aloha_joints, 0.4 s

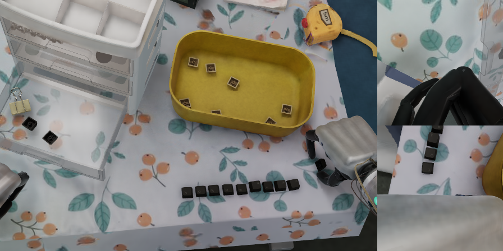R joints 25 -78 -11 -88 -69 66 -20, 308 -330 8, -5 33 -94, 97 25 4, 24, tips -11 98 112, -27 120 138, -27 80 81, -39 88 64, -56 85 55. L joints -21 -91 11 -92 91 73 41, 258 165 33, 5 -36 -93, 78 -57 26, 0, tips 1 100 105, 23 106 135, 24 80 83, 37 88 66, 53 88 56. Camera 2 9 866, 41 -13 -90, -7 -99 11
[-0.358, -1.594, 0.196, -1.614, 1.580, 1.268, 0.724, 0.00, 0.001, 0.100, 0.105, 0.023, 0.106, 0.135, 0.024, 0.080, 0.083, 0.037, 0.088, 0.066, 0.053, 0.088, 0.056, 0.429, -1.366, -0.192, -1.540, -1.210, 1.145, -0.350, 0.23, -0.011, 0.098, 0.112, -0.027, 0.120, 0.138, -0.027, 0.080, 0.081, -0.039, 0.088, 0.064, -0.056, 0.085, 0.055]

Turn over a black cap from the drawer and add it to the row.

[-0.358, -1.594, 0.196, -1.614, 1.580, 1.268, 0.724, 0.00, 0.001, 0.100, 0.105, 0.023, 0.107, 0.135, 0.024, 0.080, 0.083, 0.037, 0.088, 0.066, 0.053, 0.088, 0.056, 0.426, -1.360, -0.198, -1.507, -1.239, 1.135, -0.309, 0.30, -0.010, 0.098, 0.112, -0.027, 0.120, 0.138, -0.027, 0.080, 0.081, -0.039, 0.088, 0.064, -0.056, 0.085, 0.055]
